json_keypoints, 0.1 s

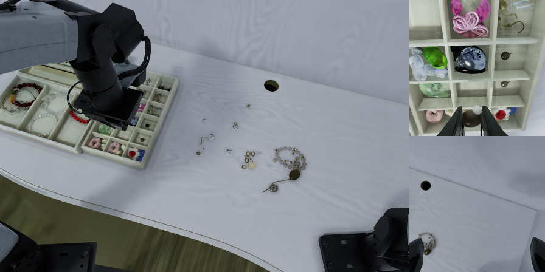R 276 -358 306, 46 -2 -89, 0 -100 2, 98. L 260 170 59, -1 0 -100, -33 -94 0, 18. Camera -34 27 567, 46 -5 -89, -4 -100 3
{"right": {"points": [220.8, -356.6, 412.5, 275.4, -299.4, 304.6, 275.9, -417.6, 306.9]}, "left": {"points": [261.4, 169.8, 178.6, 253.6, 152.3, 58.6, 266.1, 188.2, 58.6]}}

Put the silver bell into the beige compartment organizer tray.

{"right": {"points": [220.8, -356.6, 412.6, 275.4, -299.3, 304.7, 276.0, -417.5, 307.0]}, "left": {"points": [261.5, 169.9, 163.5, 254.2, 154.5, 43.5, 265.1, 186.2, 43.5]}}
